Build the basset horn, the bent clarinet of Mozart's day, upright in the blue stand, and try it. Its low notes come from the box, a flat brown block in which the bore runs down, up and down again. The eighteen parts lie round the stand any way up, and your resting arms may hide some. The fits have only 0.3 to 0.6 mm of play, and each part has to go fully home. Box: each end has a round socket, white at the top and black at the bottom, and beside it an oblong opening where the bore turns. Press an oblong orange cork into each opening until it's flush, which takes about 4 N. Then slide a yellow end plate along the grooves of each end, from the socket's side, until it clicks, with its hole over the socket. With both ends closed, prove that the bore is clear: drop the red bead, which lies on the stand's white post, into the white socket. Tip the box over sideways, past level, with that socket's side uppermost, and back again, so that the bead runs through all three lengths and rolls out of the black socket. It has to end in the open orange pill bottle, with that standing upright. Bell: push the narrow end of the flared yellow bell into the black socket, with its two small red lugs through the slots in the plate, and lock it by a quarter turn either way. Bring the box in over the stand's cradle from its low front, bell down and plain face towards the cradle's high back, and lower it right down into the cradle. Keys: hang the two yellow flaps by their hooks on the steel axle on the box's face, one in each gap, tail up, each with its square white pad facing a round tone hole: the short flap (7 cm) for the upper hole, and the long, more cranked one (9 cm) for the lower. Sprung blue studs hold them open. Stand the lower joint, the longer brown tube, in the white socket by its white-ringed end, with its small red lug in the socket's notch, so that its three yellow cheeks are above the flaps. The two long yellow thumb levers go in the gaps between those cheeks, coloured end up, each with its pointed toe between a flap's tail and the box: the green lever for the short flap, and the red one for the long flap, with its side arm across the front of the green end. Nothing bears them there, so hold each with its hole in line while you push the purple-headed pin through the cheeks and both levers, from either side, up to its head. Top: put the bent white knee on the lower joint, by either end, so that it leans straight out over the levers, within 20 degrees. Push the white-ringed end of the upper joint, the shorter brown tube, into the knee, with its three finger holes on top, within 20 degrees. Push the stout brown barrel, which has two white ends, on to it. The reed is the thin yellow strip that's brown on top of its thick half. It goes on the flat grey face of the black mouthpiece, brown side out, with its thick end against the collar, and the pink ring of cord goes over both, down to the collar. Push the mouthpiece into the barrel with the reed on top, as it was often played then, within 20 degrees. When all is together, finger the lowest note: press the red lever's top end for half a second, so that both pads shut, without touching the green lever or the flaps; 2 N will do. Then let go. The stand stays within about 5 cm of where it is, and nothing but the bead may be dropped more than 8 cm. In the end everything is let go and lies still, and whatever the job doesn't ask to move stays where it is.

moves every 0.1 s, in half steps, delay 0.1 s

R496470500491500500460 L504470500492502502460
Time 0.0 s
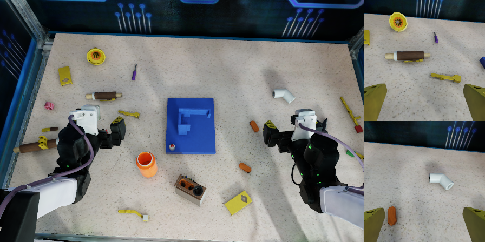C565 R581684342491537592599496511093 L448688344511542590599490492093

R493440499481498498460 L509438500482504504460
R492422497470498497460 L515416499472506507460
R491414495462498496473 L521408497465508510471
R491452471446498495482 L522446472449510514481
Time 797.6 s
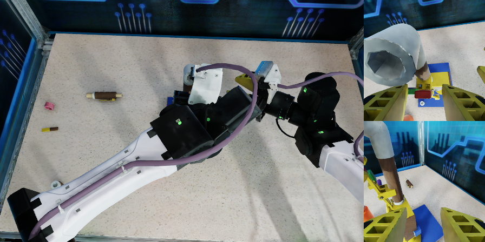C565 R535644345417517552553499585039 L512636332492560579599516497040

L487382502531490467500
L487382502532490469500
L487382502532490469500
L487390502530492470500
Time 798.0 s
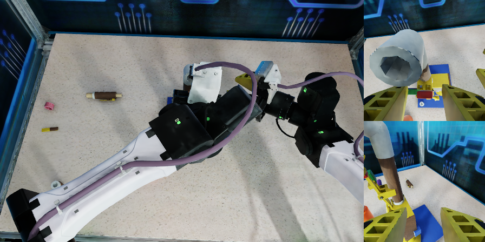C565 R535644345417517552553499585039 L511634332492559581599515499040

L489410501524494475500
L495444504516496483500
L505480506507498492500
L510510506
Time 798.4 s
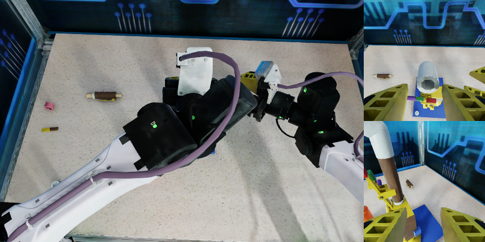C565 R535644345417517552553499585039 L509619332496549587600502504040

L509518505
L508518503
L507520501495502504500
L507520501495502504500
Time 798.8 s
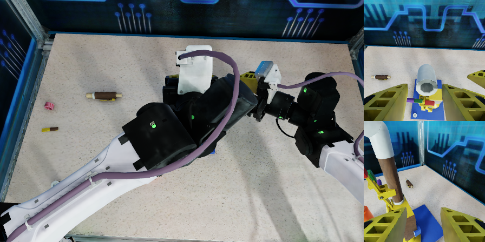C565 R535644345417517552553499585039 L509619333496548588600500504040

L505520502495502504500
L505518502495502504500
L505518502495502504500
L505516502
L504512500
L502508499
L499506498
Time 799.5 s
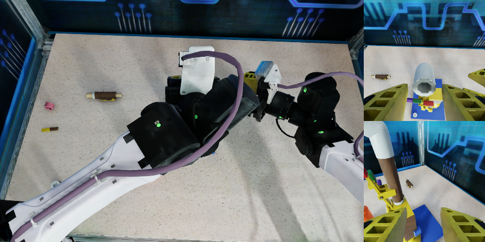C565 R535644345417517552553499585039 L510620333496548587600502504040

L499504498
hold
hold
hold
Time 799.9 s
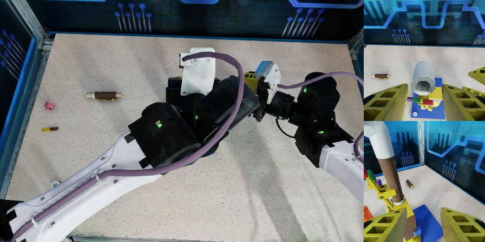C565 R535644345417517552553499585039 L510621333496549587600502503040

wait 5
L500476482498498496511
L501456464497496493511
L491434495495484480506
L475430532492472470500
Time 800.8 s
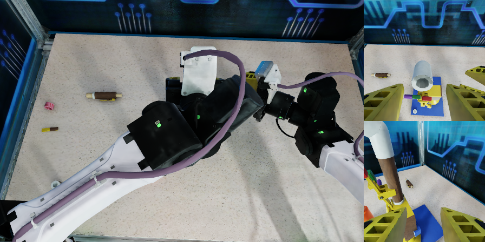C565 R535644345417517552553499585039 L511617331498550587600500503050

L463492549483470484500
L455560544472470502500
L459596522468480516500
L476594518469484515500
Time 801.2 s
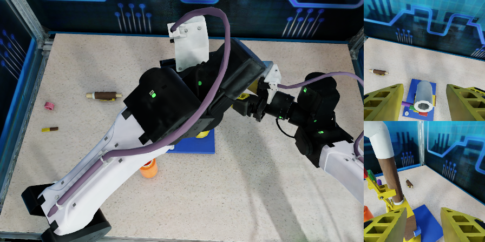C565 R535644345417517552553499585039 L509613338491555583598491516050

L475586521472482511500
L474576524477482511500
L466562527481480502500
L458544524486478494500
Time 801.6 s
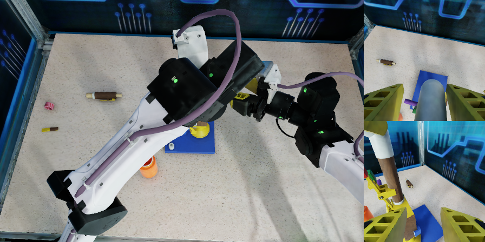C565 R535644345417517552553499585039 L507626342481564574597501523050

L451528528491474486500
L451532532491472486500
L451538532491470486500
L454544533490470489500
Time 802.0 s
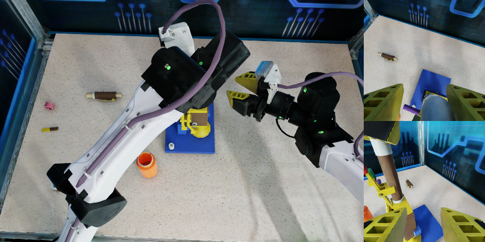C565 R535644345417517552553499585039 L501630346478569570594496533050

L454544533489470487500
L448550536489468490500
L435560540486466494500
L423568548485462496500
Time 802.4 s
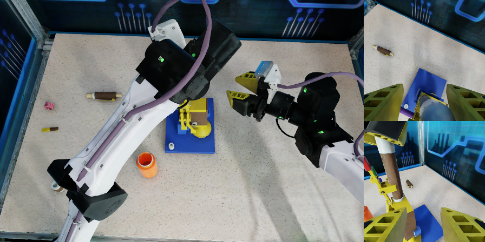C565 R535644345417517552553499585039 L500631348481572567590486540051

L410578557483456497500
L398586565481452498500
L397584563483456506500
L402584558485460514500
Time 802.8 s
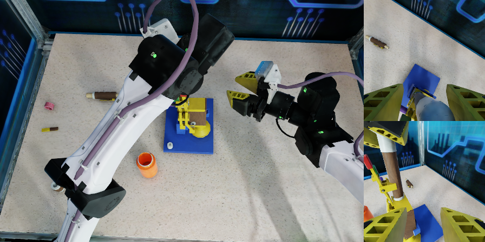C565 R535644345417517552553499585039 L500631349486575564586477545051

L398596560481458516500
L404594555481460516500
L401604561477458513500
L408606558477462516500
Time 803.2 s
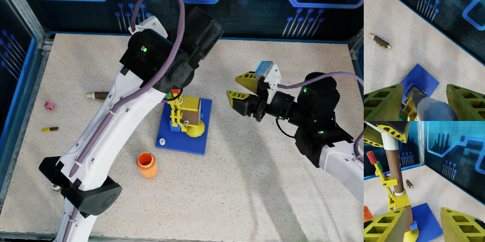C565 R535644345417517552553499585039 L496632351485576563582474551051

L413604555477464518500
L407614560476460518500
L414614557476464518500
L418614555475466521500
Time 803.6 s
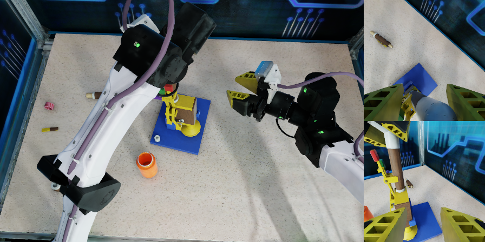C565 R535644345417517552553499585039 L493632352484577562578471556051

L420614552476470523500
L425614552476470523500
L427612551476472523500
L427612551476472523500
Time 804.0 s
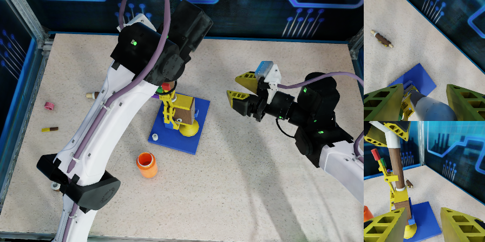C565 R535644345417517552553499585039 L492632353484577561577470557051

L426614549475472526500
L426614549475472526500
L426614549475472526500
L427614551476472525500
L427614551476472525500
L427612551476472525500
L427612551476472525500
L500500500500500500500
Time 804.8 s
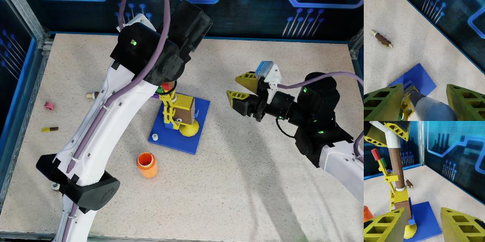C565 R535644345417517552553499585039 L492632353484577561576470557051

hold
L495508504
L490508507
L488508508
L488508508
L497502504504500503511
